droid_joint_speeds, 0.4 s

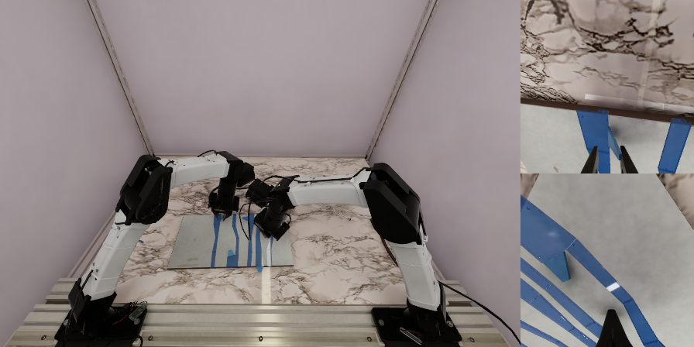R joints 57 124 92 -47 0 97, 253 -25 23, 11 16 -98, -65 -74 -19, 0. L joints -43 136 114 -79 -8 -44, 322 143 32, -4 23 -97, 2 -97 -23, 19. Camera -160 7 647, 77 -1 -64, 0 -100 2

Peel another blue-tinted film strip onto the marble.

[0.00, 0.00, 0.00, 0.00, 0.00, 0.00, 1.00, 0.00, 0.00, -0.02, 0.02, 0.00, -0.01, 0.81]
